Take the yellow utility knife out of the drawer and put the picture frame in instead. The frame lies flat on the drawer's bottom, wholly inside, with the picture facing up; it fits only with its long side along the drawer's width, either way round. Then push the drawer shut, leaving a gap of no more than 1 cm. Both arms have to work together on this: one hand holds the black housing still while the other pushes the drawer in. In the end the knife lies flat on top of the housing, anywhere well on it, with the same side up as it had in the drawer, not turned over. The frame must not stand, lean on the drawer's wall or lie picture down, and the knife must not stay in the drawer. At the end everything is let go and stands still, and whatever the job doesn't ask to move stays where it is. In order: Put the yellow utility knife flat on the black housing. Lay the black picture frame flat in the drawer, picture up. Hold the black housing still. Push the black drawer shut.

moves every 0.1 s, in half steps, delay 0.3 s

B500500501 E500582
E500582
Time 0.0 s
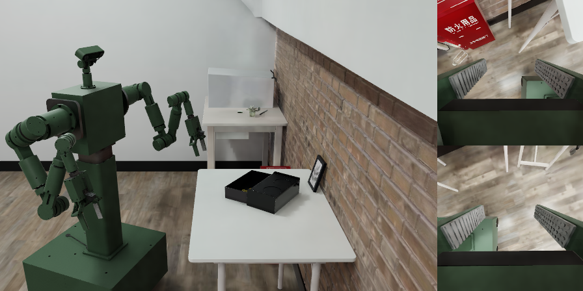C520 R376718613528595490465500406087e327705624 L476717806526596489462500408086e426700831 E500535

E500536
E500505
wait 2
R513498505501500497500e502500499
R549488523502498490500e511496500
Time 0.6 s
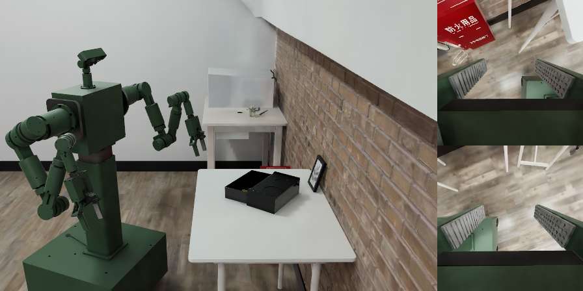C520 R376718613528595490465500406087e328705624 L476717806526596489462500408086e426700831 E500550

R589476548505494481500e522492500
R622466575510492472500e528488499
R638456603516490470500e534486499
R636448630520488470500e541480500
R626444651524486470500e541480500
R609442669528484473500e541478500
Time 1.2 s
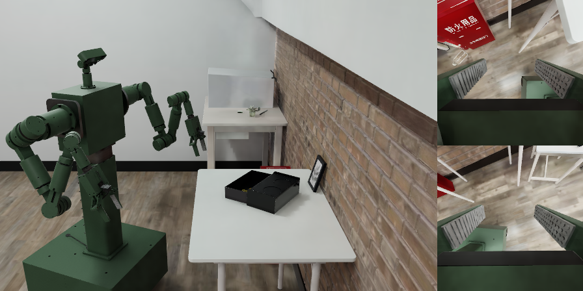C520 R398712626545589497470512405087e332703624 L476717806526596489462500408086e426700831 E500550

R582448665529486481500e542476502
R558456656528486488500e538478502
R537464632525488492500e531480502
R522474599519492494500e520486502
R510486561510494498500e513492501
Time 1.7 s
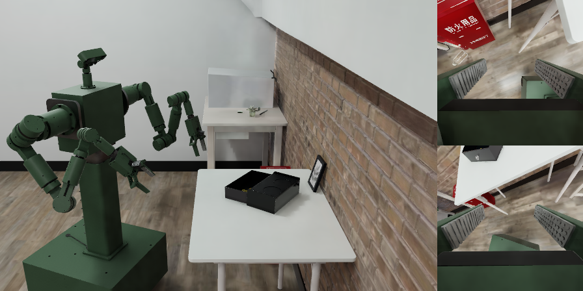C520 R428697670563573526489542410087e343697624 L476717806526596489462500408086e426700831 E500550

R502496521e506496500
R501500502
hold
hold
hold
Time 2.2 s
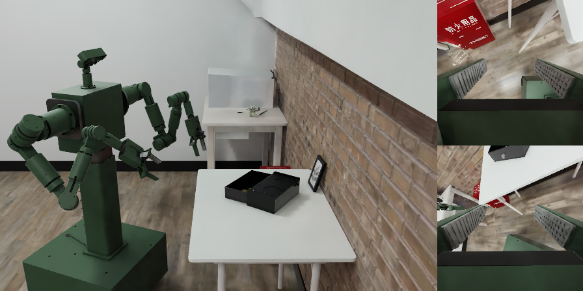C520 R433692689563567538496553415087e348694624 L476717806526596489462500408086e426700831 E500550

L500498494500504500500e502498499
L501496476502518499500e510494492
L502490452504536498500e517488484
L499484429504550500500e527480476
L495478414506562500500e533472471
L488472403507574497500e536468468
L480468400508582494500e539462462
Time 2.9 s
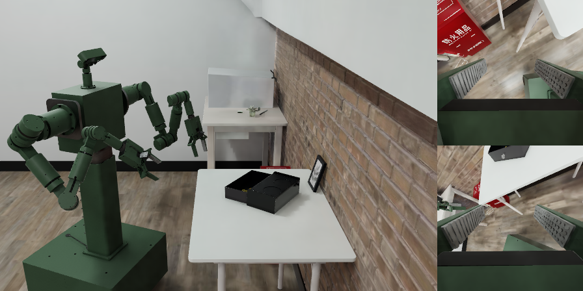C520 R433692689563567539496553415087e348694624 L475715798524596486444502417086e429698829 E500550

L470466402508588494500e540456460
L462464403511592495500e541448459
L458464414515592494500e541444457
L452466427515592494500e537442459
L451468440515588494500e532440463
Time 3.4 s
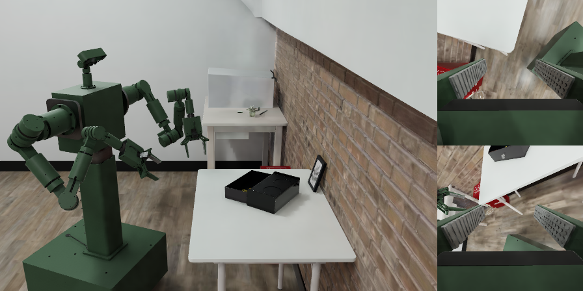C520 R433692689563567539496553415087e348694624 L469707772513597480402509482086e439687819 E500550

L450470453516582496500e529440464
L453474465516574498500e523442467
L460478476514566498500e518448471
L466482486514556498500e513454475
L475486491513544499500e511462480
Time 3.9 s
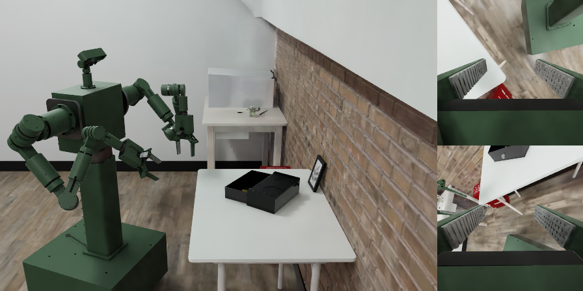C520 R433692689563567538496553415087e348694624 L455699754502599489423509564086e448672809 E500550

L482490494508532499500e507472486
L488494498504518500500e504484494
L496498500e501494497
hold
hold
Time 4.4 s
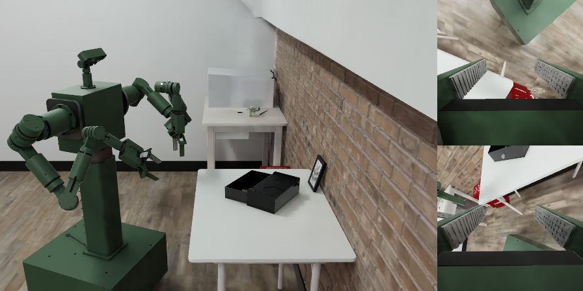C520 R433692689563567538496553415087e348694624 L448695751500600500458500591086e452661803 E500550

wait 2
B505499501
B510498502
B514496502
B518495503
B518495503
B519495503
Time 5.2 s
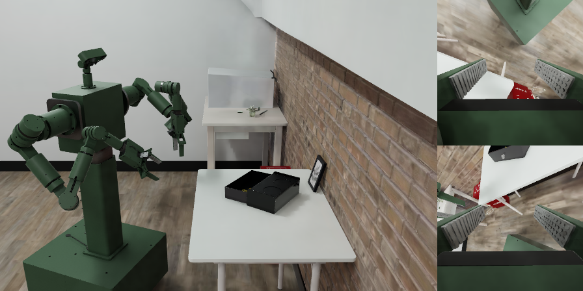C520 R434692689563567539496553415087e349694623 L448695751500600500459500591086e453661802 E500550

B519495503
B518495503
B518494503
B518494503
B518494502
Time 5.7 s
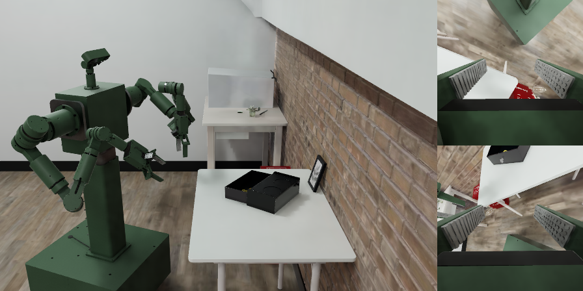C520 R439692686563567539497553415087e354694620 L453695748500600500459500591086e457661799 E500550

B519495502
B519495503
B519495503
B518495503
B518495503
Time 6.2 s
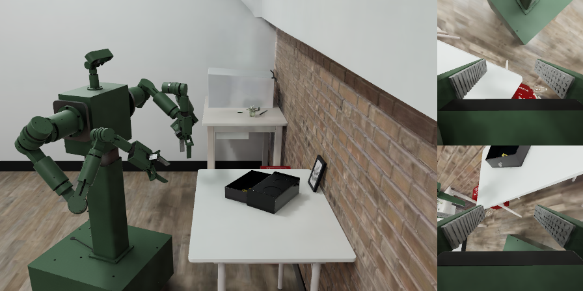C520 R444692682563567539497553415087e360694616 L458695745500600500458500591086e462661796 E500550

B518494503
B518494503
B519494503
B519495502
B519495502
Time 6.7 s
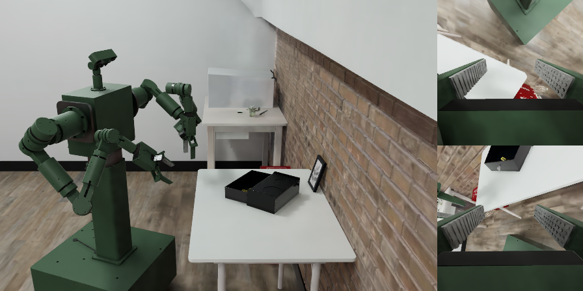C520 R450692680563567540498553415087e366694613 L463695742500600500458500591086e466661794 E500550

B518495503
B518495503
B518494503
B518494503
B518494503
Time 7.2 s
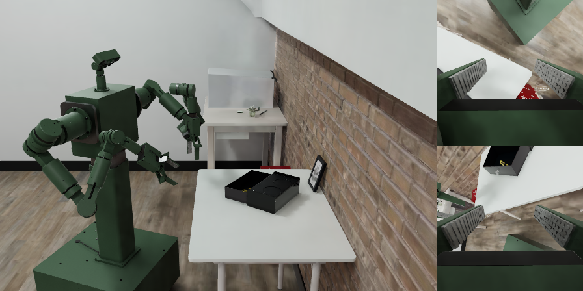C520 R455692677562567540498553415087e372694609 L468695739500600500457500590086e471661791 E500550

B519495503
B519495503
B519495503
B518495503
B518494503
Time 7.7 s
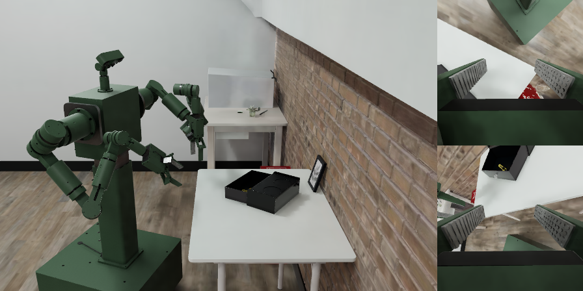C520 R460692674562567541499553415087e377694606 L473695736500600500456500590086e475661788 E500550

B518494502
B518494502
B519495503
B518495503
B518495503
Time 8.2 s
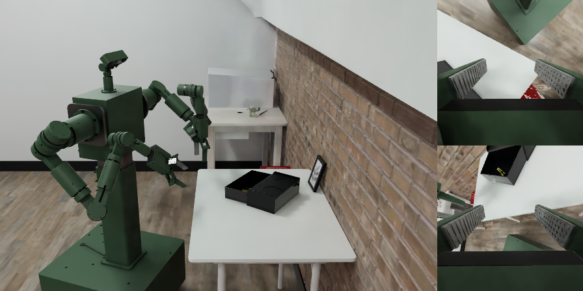C520 R466692671562567541499553415087e383694602 L478695733500600500456500590086e480661785 E500550

B518495503
B518494503
B519494503
B519494503
B519495503
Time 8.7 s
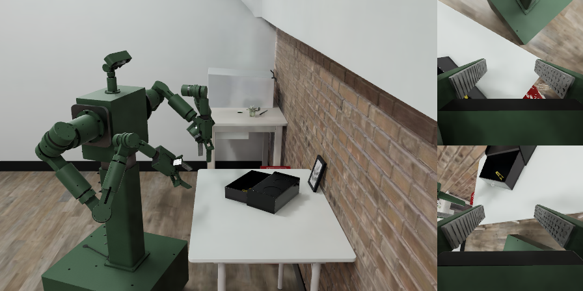C520 R471692668562567541500553415087e389694599 L483695731500600500455500589086e485661782 E500550

B519495503
B518495502
B518495502
B518494503
B518494503
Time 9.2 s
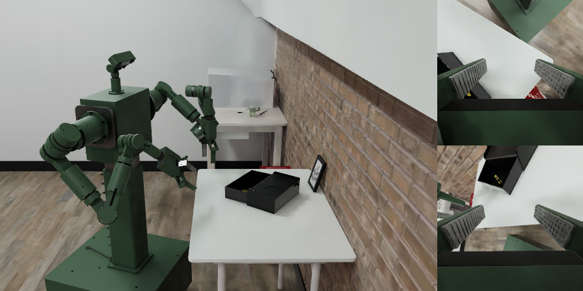C520 R477692665561567542501553415087e395694596 L488695728500600500455500589086e489661780 E500550

B518494503
B518495503
B518495503
B519495503
B519495503
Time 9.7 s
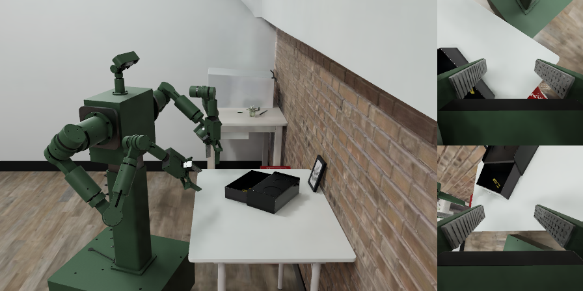C520 R482692662561567542501553415087e401694592 L493695725500600500454500589086e494661777 E500550

B519494503
B518494503
B518494502
B518495502
B518495503
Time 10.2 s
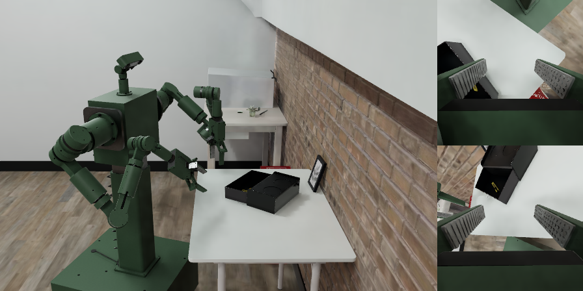C520 R487692659561567543502553415087e407694589 L498695723500600500453500588086e499661774 E500550

B518495503
B518495503
B518494503
B519494503
B519494503
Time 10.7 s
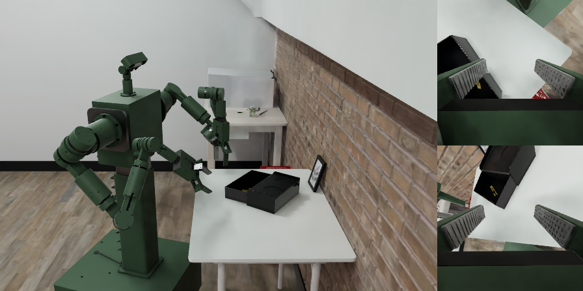C520 R493692657560567543502553415087e413694585 L503695720500600500453500588086e504661771 E500550

B519495502
B519495503
B518495503
B518494503
B518494503
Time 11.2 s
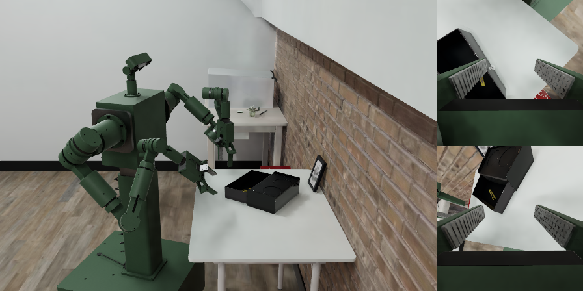C520 R498692654560567543503553415087e419694582 L508695717500600500452500588086e508661769 E500550

B518494503
B518495503
B518495502
B518495503
B518495503
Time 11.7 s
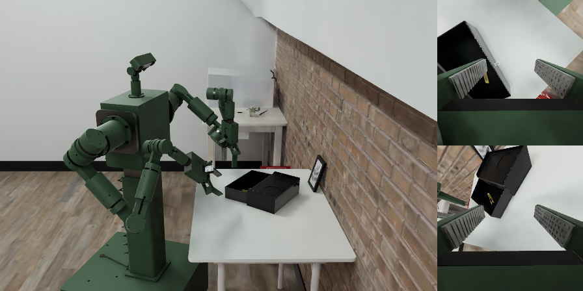C520 R504692651560567544503553415087e425694579 L513695715500600500452500588086e513661766 E500550

B519494503
B519494503
B519494503
B519494502
B518495502
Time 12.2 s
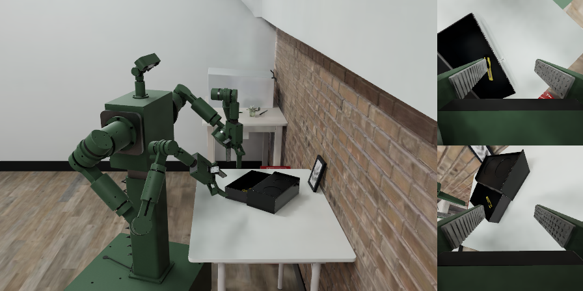C520 R509692649560567544504553415087e431694576 L518695712500600500451500587086e518661764 E500550

B518495503
B518495503
B518495503
B518494503
B518494503
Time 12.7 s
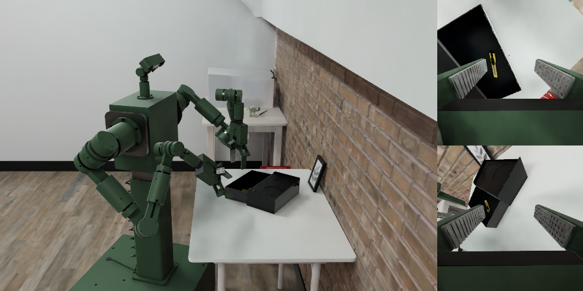C520 R515692646559567545504553415087e437694573 L523695710500600500451500587086e523661761 E500550

B518494503
B518495503
B519495503
B519495503
B519494502
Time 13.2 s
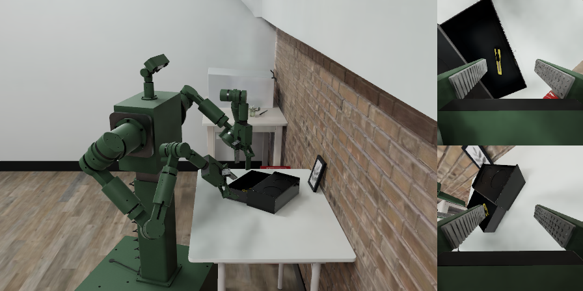C520 R520692644559567545505553415087e443694570 L528695707500600500450500587086e527661759 E500550

B518494502
B518494503
B518495503
B518495503
B514496502
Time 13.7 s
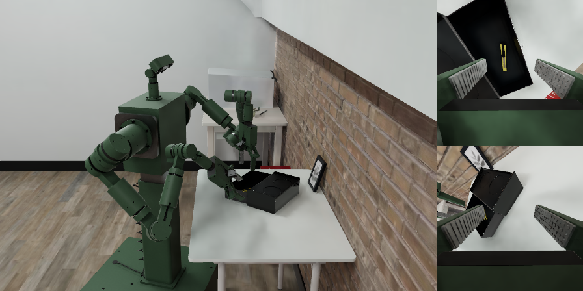C520 R526692641559567545505553415087e449694567 L533695705500600500449500586086e532661756 E500550

B509497501
hold
hold
hold
hold
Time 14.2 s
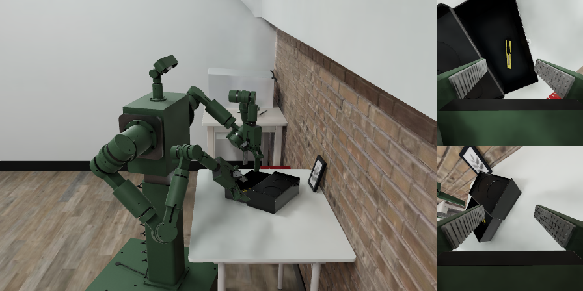C520 R530692639558567546506553415087e453694565 L538695703500600500449500586086e536661754 E500550

L499512498500500500495
L499524498500500500495
L500524500500500500495
L499522498500500500489
L501526498500502500489
L501528498500502500489
L499528498500500500489
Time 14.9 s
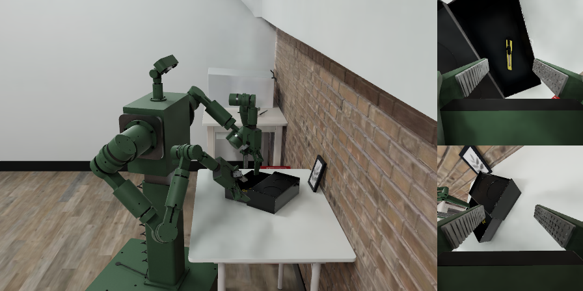C520 R531692639558567546506553415087e454694564 L538700702500600500449500586079e536663755 E500550

L500528500500500500489
L500524500500502500489
L498522501500502500489
L500526500500500500489
L500528500500500500489e485528498
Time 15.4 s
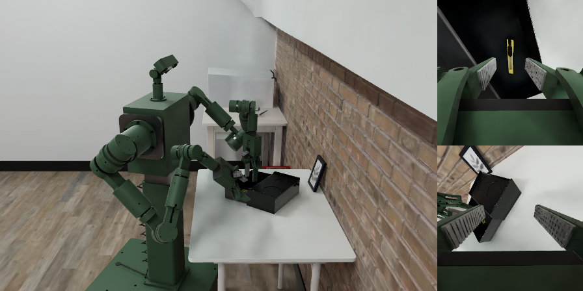C520 R531692639558567546506553415087e454694564 L538707701500600500450500587056e534668758 E500550

L500526500500500500493e482528495
L498526499500500500495
L498524501
L498518501
L500512500
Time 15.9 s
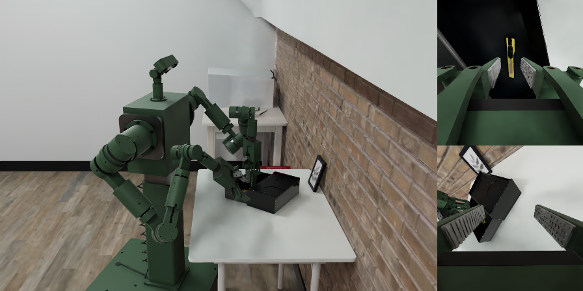C520 R531692639558567546506553415087e454694564 L538714701500600500450501587038e532673759 E500550

L500510500e488516493
L500510500e485518492
L498508499
L500506500
L500504500500500500495
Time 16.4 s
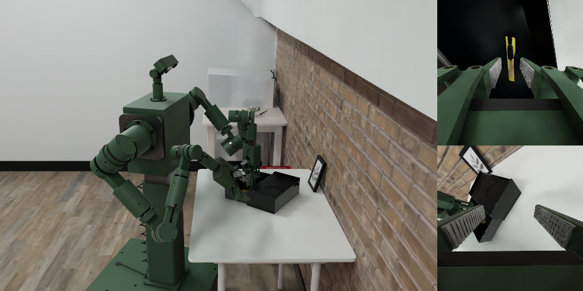C520 R531692639558567546506553415087e454694564 L538718701501600500450501587037e530676759 E500550

L501500502500500500495
L500500500500500500495
L500500500500500500489
L500500500500500500495
L500500500500500500489
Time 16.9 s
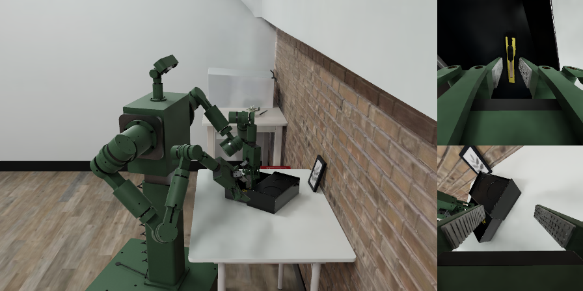C520 R531692639558567546506553415087e454694564 L538719701500600500450501587032e529677759 E500550

L500500500500500500489
L500500500500500500495
L500500500500500500492
L500500500500500500495
L500500500500500500492
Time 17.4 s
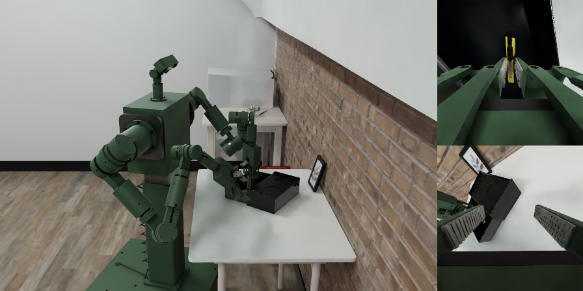C520 R531692639558567546506553415087e454694564 L538719701500600500450500587015e529677759 E500550

L500500500500500500495
L500500500500500500495
L500492500500500500505
L500482500
L501476498e496496480
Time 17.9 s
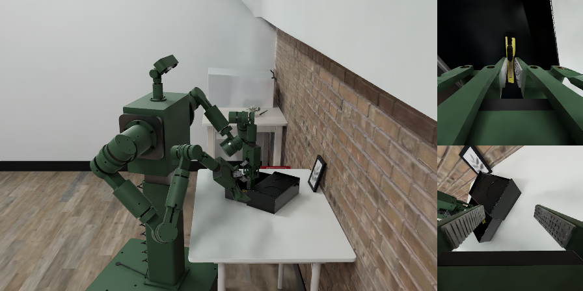C520 R531692639558567546506553415087e454694564 L538719701500600500450500587014e529677759 E500550

L501474498e496496478
L499474498
L501472498
L501482498
L503482497
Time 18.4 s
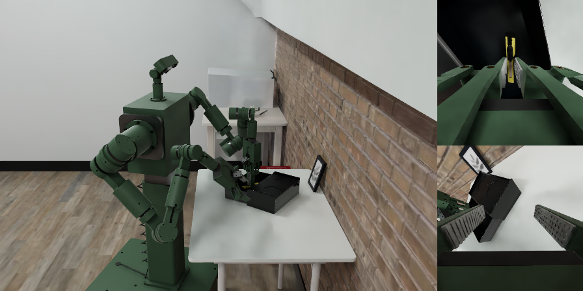C520 R531692639558567546506553415087e454694564 L538713701500600500450500587014e529675756 E500550

L505476496
L505472496
L505472496
L505474496
L503476497
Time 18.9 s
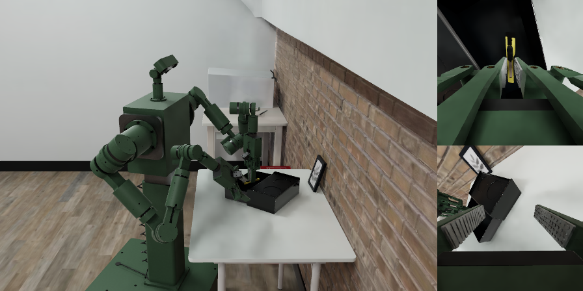C520 R531692639558567546506553415087e454694564 L539706701500600500450500587014e530671753 E500550

L505476495e515472502
L505474495e518466505
L506478500
L504492499
L500498500
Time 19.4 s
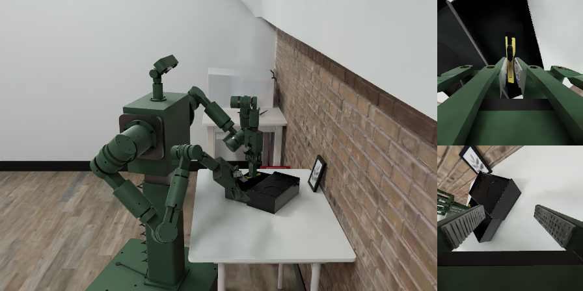C520 R531692639558567546506553415087e454694564 L540700700500600500450500587014e533666751 E500550

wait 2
L505500495500498500500e499498496
L517498479498492501500e501490487
L532496460499486502500e500478477
L546494450499484502500e497470468
L552496450498482501500e496468464
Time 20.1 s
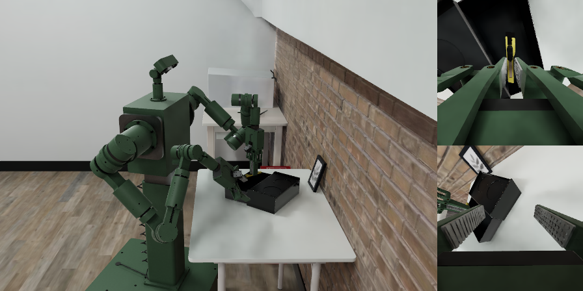C520 R531692639558567546506553415087e454694564 L541698698500600499449501586014e534663750 E500550

L553498452500480500500e494466464
L553500458502482499500e494462462
L545502469502488499500e493468469
L531502479502490499500e493476475
L518500489502494499500e496484485
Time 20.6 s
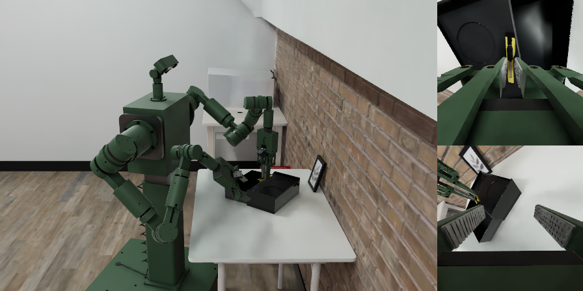C520 R531692639558567546506553415087e454694564 L555697685499600499435501576014e533655742 E500550

L505500496e498494494
hold
hold
hold
hold
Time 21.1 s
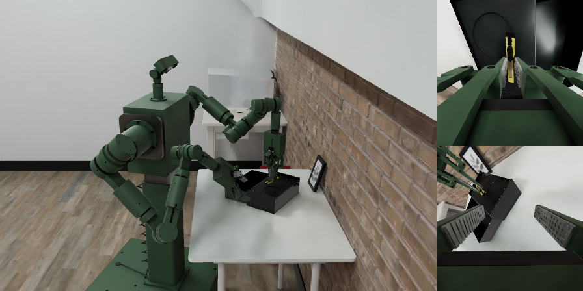C520 R531692639558567546506553415087e454694564 L561698681500600500430500572015e531650737 E500550

L500504500
L500508500
L500514500
L500518500
L500514500
L500510500
L500506500e492512492
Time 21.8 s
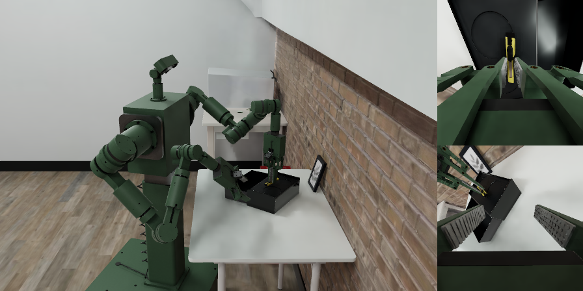C520 R531692639558567546506553415087e454694564 L561700681500600500430500571015e531651737 E500550

L500504500e492512492
L498504499500500500526
L500502500500500500526
L500500500500500500520
L500500500500500500505
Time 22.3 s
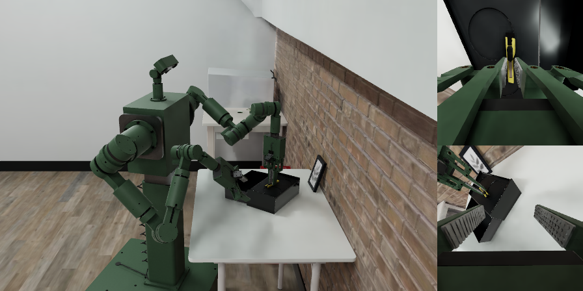C520 R531692639558567546506553415087e454694564 L561702681500600500430500571017e530653736 E500550

hold
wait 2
L500494500
L500486500
L501478502498498501500
L501474502
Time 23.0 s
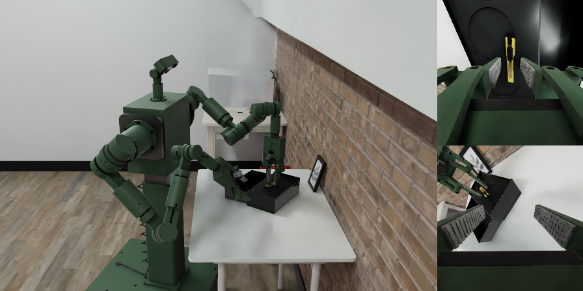C520 R531692639558567546506553415087e454694564 L561702681500600500430500571038e530653736 E500550

L502478499498498499500
L502478501494492500500
L504476505490490503500
L503480503490492503500
L505478503490490503500e496508499
